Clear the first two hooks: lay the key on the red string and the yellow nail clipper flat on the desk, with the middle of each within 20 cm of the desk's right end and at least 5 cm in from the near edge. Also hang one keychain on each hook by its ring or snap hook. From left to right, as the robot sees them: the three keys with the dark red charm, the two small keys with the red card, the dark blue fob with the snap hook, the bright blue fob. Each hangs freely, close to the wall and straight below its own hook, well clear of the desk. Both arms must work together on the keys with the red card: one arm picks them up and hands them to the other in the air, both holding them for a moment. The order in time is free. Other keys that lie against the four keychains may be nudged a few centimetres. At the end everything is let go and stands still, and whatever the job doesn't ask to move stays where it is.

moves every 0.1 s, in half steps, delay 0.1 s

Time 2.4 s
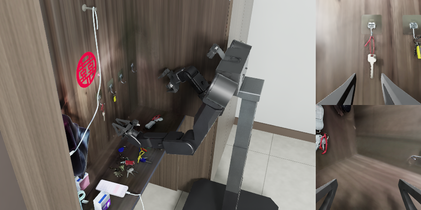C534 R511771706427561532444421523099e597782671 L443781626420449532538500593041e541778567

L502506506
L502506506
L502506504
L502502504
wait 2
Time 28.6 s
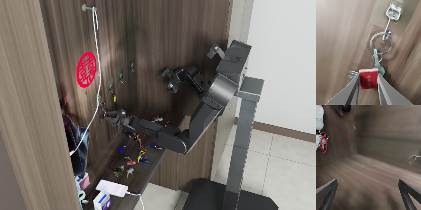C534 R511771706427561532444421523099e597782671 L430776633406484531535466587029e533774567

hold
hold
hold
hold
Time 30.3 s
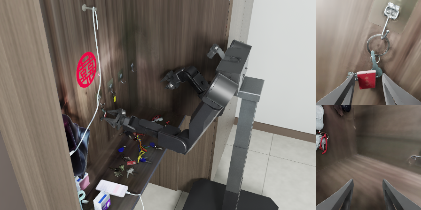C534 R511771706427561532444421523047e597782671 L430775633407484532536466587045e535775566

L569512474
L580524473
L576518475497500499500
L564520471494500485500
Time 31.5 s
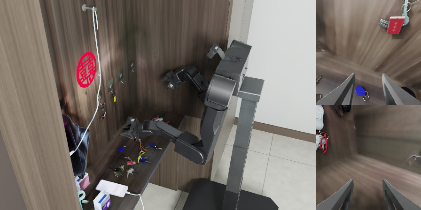C534 R511771706427561532444421523047e597782671 L454794618410536526513466593045e553781555

L521530476490496465500
L517526473489496468500
L517524478490496470500
L511518480488496470496
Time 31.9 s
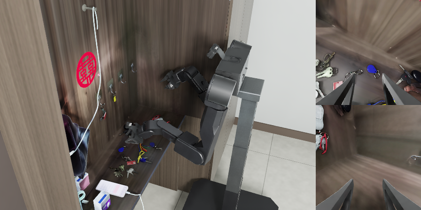C534 R511771706427561532444421523047e597782671 L460804613424562520501472596045e552781554

L509518481490496470500
L508524477489496468500
L511532474486496467500
L512536471486496467500
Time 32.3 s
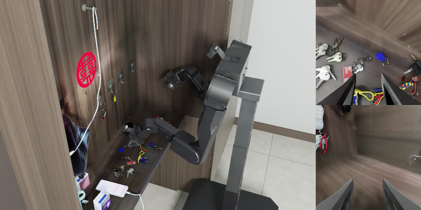C534 R511771706427561532444421523047e597782671 L463809609442580514493479597042e546779554

L513536473485496465500
L511534474487496469500
L504528479489496474500
L507524480491496478500
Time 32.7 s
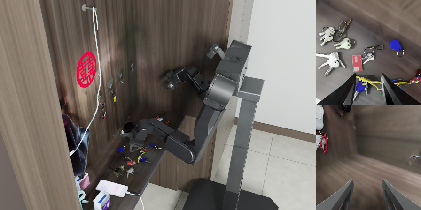C534 R511771706427561532444421523047e597782671 L467815605463593506487488598042e540777553

L501516487494498490500
L501512487492498492500
L506514489493498488500
L502512488494498490500
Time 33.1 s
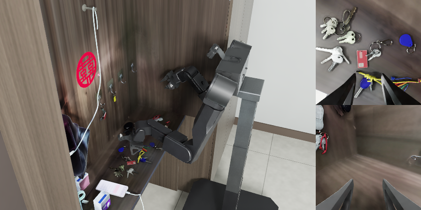C534 R511771706427561532444421523047e597782671 L469819603475597502485494599042e537776553

L499510487494498490500
L504512488493498488500
L502512488494498490500
L499508492496500495500
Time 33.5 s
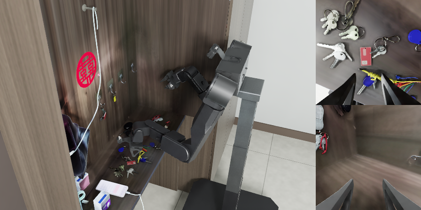C534 R511771706427561532444421523047e597782671 L469821601482598500484497599042e534775553

L498504494e488494492
L498502496e490494491
L497500497
hold
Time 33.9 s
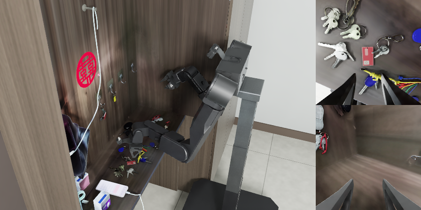C534 R511771706427561532444421523047e597782671 L469822600483599498484499599042e533774553

hold
hold
R497500497500498500500e500500500
R486498488499494503500e498500501
R473498477499488507500e496500502
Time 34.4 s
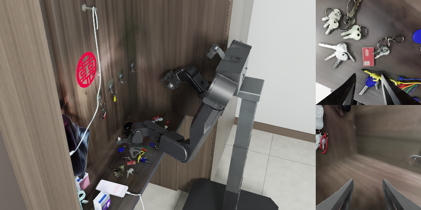C534 R511771706428561532444421523047e597782671 L469822600483599498484499599042e533774553

R455498460496480510500e494498502
R446500449496476510500e490498502
R436496435495470513500e486496504
R427490422492466516500e483496505
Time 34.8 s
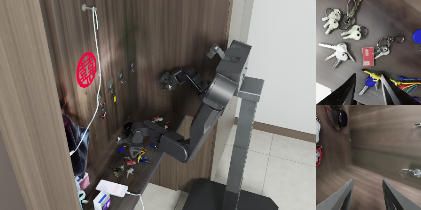C534 R501769697418554518448416516047e596781671 L469822600483599498484499599042e533774553

R423484408489464520500e481496506
R425482397486462523500e481496506
R429478391483462527500e482496503
R435476386478462526500e478494505
